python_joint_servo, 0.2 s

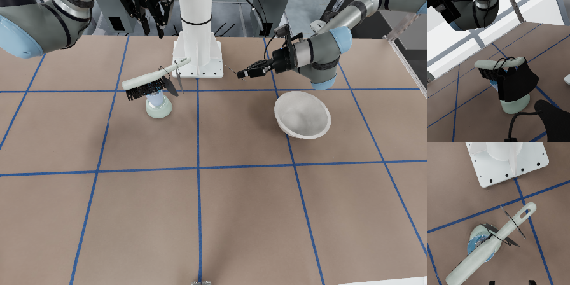R joints 31 -38 131 -143 111 -93, 309 -116 372, 0 0 -100, 34 94 0, 39. L joints -32 -101 -96 -187 -118 23, 326 153 228, -1 -90 -43, -83 24 -50, 5. Camera 803 5 703, -41 7 -91, 6 100 5
right.servo_j([0.539, -0.663, 2.288, -2.495, 1.937, -1.629])
right.gripper.move(0.039)
left.servo_j([-0.560, -1.762, -1.676, -3.264, -2.067, 0.397])
left.gripper.move(0.005)

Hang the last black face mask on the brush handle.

right.gripper.move(0.040)
left.servo_j([-0.560, -1.948, -1.514, -3.440, -2.215, 0.785])
left.gripper.move(0.000)
